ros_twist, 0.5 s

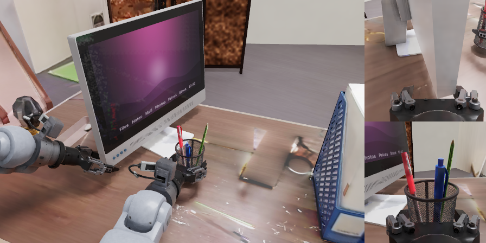R 602 -186 66, 94 23 -25, 24 -97 0, 81. L 456 16 43, 76 -19 -62, -23 -97 2, 72. Camera 53 -554 637, 67 50 -55, 59 -80 0

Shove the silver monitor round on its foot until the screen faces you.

right_twist: {linear: {x: 0.000, y: 0.000, z: 0.000}, angular: {x: 0.00, y: 0.00, z: 0.00}}
right_gripper: {position: 0.076}
left_twist: {linear: {x: -0.002, y: 0.095, z: 0.004}, angular: {x: 0.00, y: 0.01, z: 0.01}}
left_gripper: {position: 0.070}
